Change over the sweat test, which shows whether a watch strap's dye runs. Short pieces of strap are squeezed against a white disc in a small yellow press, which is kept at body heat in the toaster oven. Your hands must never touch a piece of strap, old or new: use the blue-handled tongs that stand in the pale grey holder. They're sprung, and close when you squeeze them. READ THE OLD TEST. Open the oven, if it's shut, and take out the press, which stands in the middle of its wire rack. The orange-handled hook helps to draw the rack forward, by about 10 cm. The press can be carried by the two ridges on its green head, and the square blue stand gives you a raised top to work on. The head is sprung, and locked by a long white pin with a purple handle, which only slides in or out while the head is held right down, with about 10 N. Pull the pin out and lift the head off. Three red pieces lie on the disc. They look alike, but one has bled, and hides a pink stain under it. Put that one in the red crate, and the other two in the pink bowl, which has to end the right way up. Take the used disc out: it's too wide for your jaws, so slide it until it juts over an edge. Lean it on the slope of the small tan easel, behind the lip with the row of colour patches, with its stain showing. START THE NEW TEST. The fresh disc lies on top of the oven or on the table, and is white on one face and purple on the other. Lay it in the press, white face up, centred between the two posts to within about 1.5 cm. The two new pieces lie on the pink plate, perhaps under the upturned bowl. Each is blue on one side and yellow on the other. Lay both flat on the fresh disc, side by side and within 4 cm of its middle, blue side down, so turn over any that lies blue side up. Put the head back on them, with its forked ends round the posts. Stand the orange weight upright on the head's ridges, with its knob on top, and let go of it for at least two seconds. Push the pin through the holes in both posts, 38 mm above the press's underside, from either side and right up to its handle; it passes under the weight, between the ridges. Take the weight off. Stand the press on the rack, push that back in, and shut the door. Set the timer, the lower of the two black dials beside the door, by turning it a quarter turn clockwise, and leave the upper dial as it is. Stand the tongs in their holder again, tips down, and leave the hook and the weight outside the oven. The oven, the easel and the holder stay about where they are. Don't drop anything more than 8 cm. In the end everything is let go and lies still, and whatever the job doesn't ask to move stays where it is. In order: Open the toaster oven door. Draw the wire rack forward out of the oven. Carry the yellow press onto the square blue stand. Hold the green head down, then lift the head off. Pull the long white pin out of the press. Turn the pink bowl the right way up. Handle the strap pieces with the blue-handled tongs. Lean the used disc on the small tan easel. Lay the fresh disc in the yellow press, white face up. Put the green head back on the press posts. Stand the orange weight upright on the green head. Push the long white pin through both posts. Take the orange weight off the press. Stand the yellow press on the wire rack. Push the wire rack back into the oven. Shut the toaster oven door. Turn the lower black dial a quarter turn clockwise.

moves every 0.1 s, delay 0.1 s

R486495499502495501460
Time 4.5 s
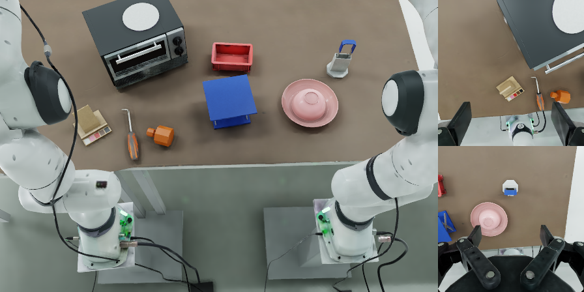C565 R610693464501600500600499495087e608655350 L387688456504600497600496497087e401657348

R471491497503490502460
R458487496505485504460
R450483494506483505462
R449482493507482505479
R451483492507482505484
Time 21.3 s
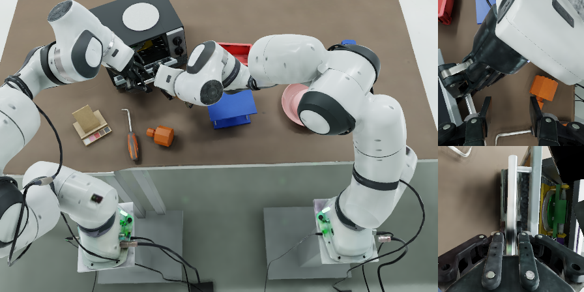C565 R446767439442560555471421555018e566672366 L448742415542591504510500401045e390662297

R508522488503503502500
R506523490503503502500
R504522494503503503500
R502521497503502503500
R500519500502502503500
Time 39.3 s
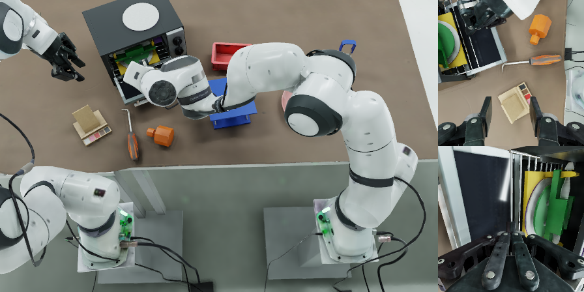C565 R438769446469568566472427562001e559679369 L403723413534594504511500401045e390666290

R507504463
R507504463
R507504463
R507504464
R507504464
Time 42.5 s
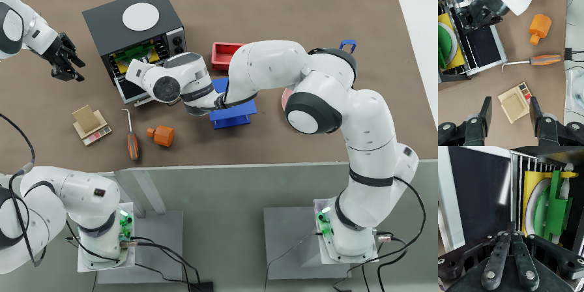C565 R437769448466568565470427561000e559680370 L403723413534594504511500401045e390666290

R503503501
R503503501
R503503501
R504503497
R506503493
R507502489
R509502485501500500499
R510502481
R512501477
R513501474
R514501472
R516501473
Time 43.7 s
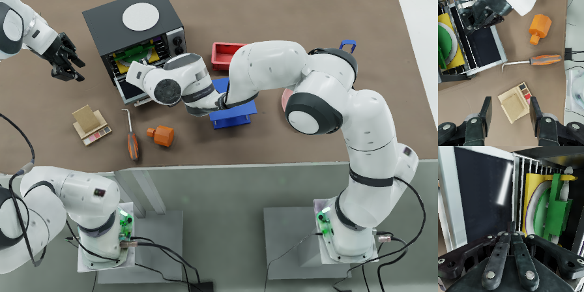C565 R437769446465567565468426559000e559679370 L403723413534594504511500401045e390666290

R518496478499503501500
R518488483500504502500
R519485485501504502500
R519485487501504501500
R518485489501504501500
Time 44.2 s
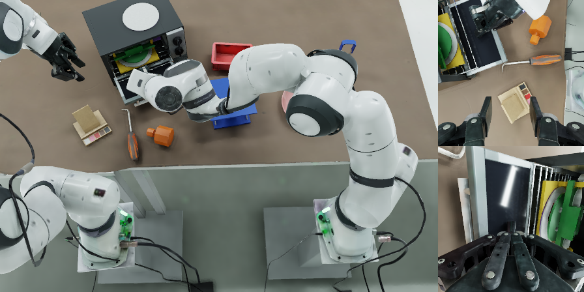C565 R438773440465569563467428561000e559678368 L403723413534594504511500401045e390666290

R517485492501504501500
R516486493501504502500
R516486494501504502500
R516486494501504502500
R515486494502504501500
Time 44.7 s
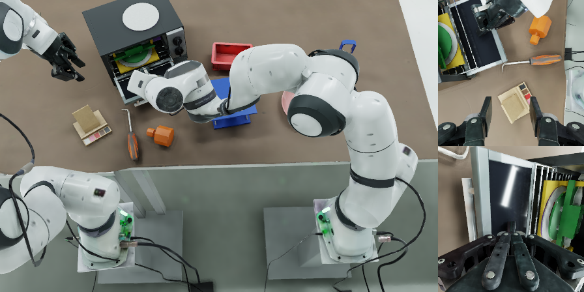C565 R438772439465569563468428561000e560677368 L403723413534594504511500401045e390666290

R513488496502503500500
R510491498
R505496500
R501500501
R498502502
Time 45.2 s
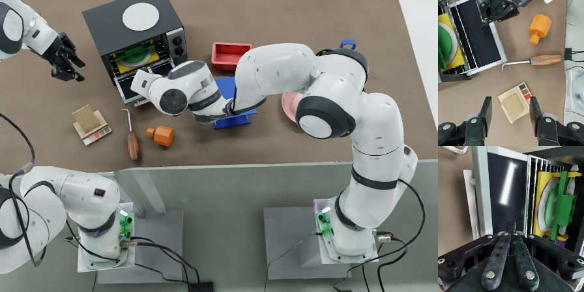C565 R443768438466568565470427561000e563674365 L403723413534594504511500401045e390666290

R497503502
R496503502
R496502502
R496502502
R496502502
R496502502
R496502502
R496501502
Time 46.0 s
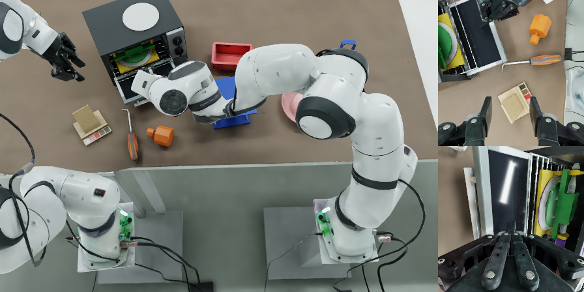C565 R443769438467568565470427561000e563674365 L403723413534594504511500401045e390666290

R496500502
R496499501
R497499501
hold
hold
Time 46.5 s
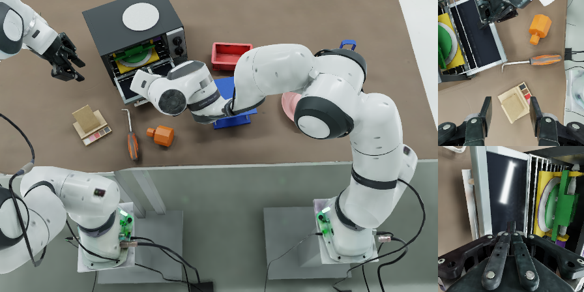C565 R442769439467568565470427561000e562674365 L403723413534594504511500401045e390666290

hold
hold
R498498505497499498515
R495497510493500496515
R493496515490500495514
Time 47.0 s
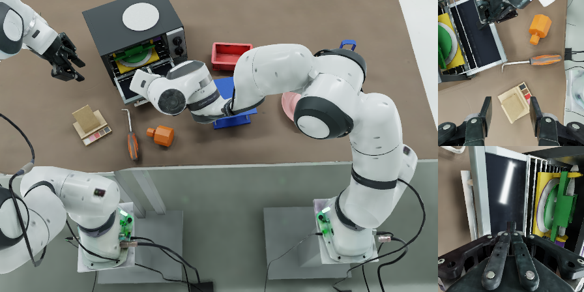C565 R441768439467568565470427561007e562675366 L403723413534594504511500401045e390666290

R491496519488501494500
R490497519487501494500
R489499518486501494500
R491501512489500496500
R493502506492500498500
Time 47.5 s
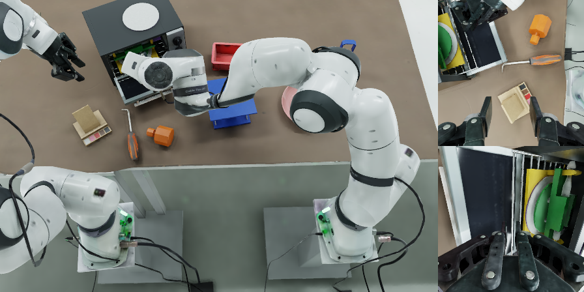C565 R438765447474578557465437570015e561678370 L403723413534594504511500401045e390666290

R496504500494500499500
R498506498495500500500
R499506498495500500500
R499507500495500500500
R498508501496500500500
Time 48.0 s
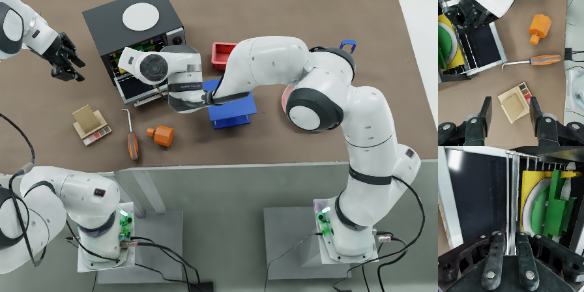C565 R437766448474579556465438570015e559681373 L403723413534594504511500401045e390666290

R498508502496500500500
R498509502496499500500
R498508503496499500500
R498508503496499500500
R498505502496499500500
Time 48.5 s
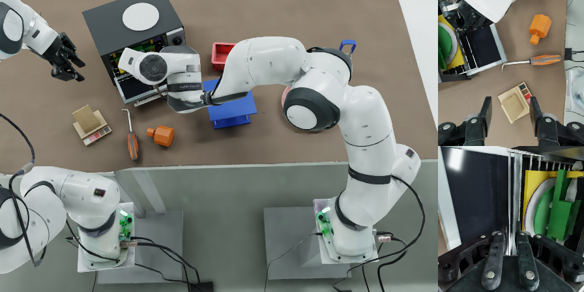C565 R437769449474579555465439571015e558683374 L403723413534594504511500401045e390666290

R498503501497499500500
R499502499497499500485
R500503497497499500485
R500503497497499500486
R500502497497499500500
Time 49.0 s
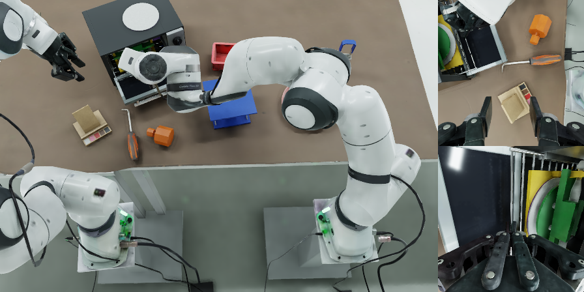C565 R436770450475580555464439571003e558684374 L403723413534594504511500401045e390666290

R499502497497499500500
R499502497497499500500
R499502497497499500497
R499502497497499500497
R499502497497499500497
R499502497
R499502497
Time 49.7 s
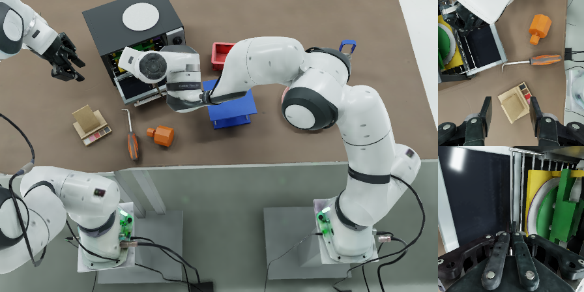C565 R436770450475580554465440572003e558684374 L403723413534594504511500401045e390666290

R499502497
R499502497
R499502497
R499502497
R499502497
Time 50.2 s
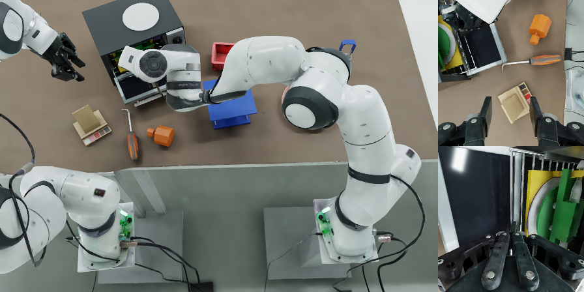C565 R436770449474581553464441572003e558683375 L403723413534594504511500401045e390665291

R499502497
R499502497
R499502497
R499502497
R499502497
R501501494
R503501491
R504501488
R506501485
R507501482
R509501479
R510501476
R512500475
R512500475
R512500475
R512500478
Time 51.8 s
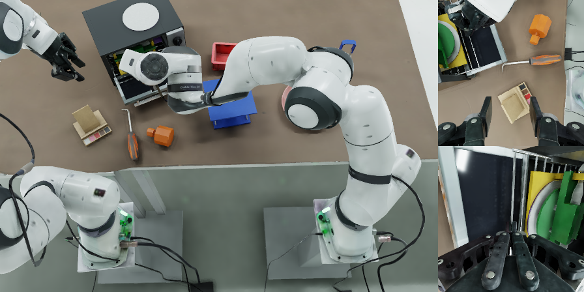C565 R438770446474581552463442572004e559682374 L403723413534594504511500401045e390665291

R512500478
R512500478
R512499480
R511499482
R510499484
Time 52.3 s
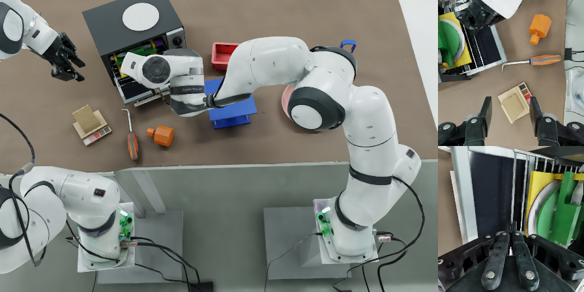C565 R439770443474582552462442572004e560680372 L403723413534594504511500401045e390665291

R510499486501503501496
R509499487502503501496
R509499488
R508499490
R507499492
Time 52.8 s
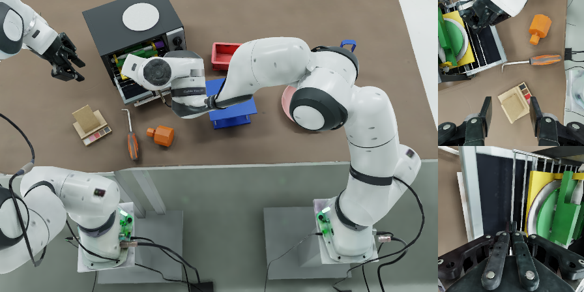C565 R439770442474582552463442573004e561679372 L403723413534594504511500401045e390665291

R507499493
R507499493
R507499493
R507499493
R507499493
R507499493
R507499493
R507499493
R507499493
R507499493
R503500497501501500497
R500500500500500500497
R500500500500500500514
R500500500500500500511
R500500500500500500511
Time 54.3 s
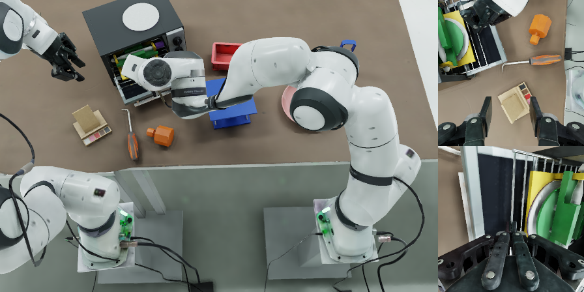C565 R439771440474582551462442573014e561679371 L403723413534594504511500401045e390665291

R502499504
R504498507
R504499507
R504499507
R504499507
R503498506
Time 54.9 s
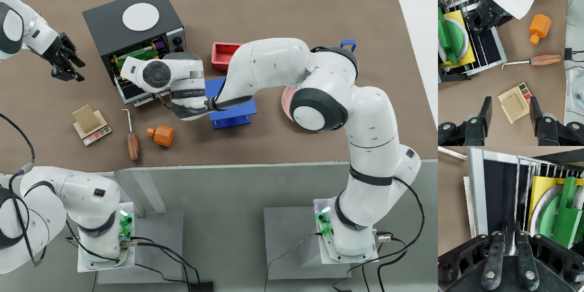C565 R439771440474582551462443573014e561679371 L403723413534594504511500401045e390665291

R502498503
R502491497
R504483491
R506476487
R508471482
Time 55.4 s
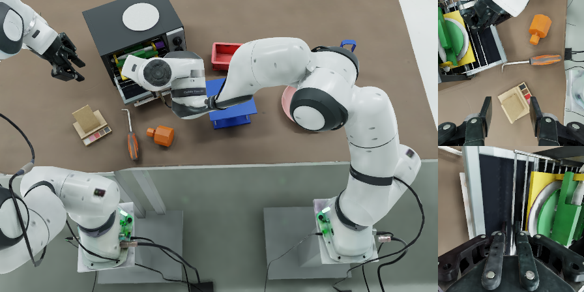C565 R439769441473582551464442573014e562678371 L403723413534594504511500401045e390665291

R510477483
R511485486
R511493490
R510497493
R509498494
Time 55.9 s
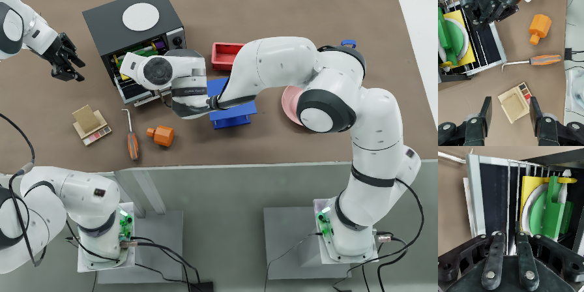C565 R439764438472581551464441573014e564675369 L403723413534594504511500401045e390665291

R508497495
R507496495
R505496496
R504497498
R502499500
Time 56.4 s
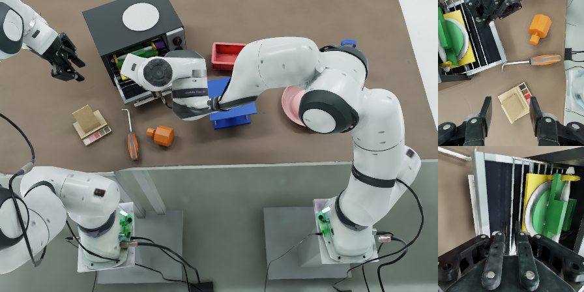C565 R441763436474582552464442573014e564674368 L403723413534594504511500401045e390665291

hold
R499502502
R498502501
R498501500
R497501500
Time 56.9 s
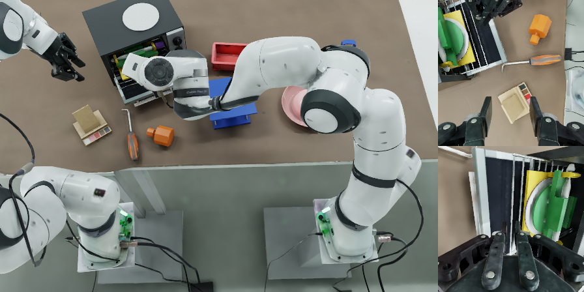C565 R442763436474582552463442573014e565673367 L403723413534594504511500401045e390665291

R498501500
R498501501
R498501501
R498501501
R498483501502493496540
R497466502505487492540
R497449503507483489540
R499438505508481487540
R500435504509481486539
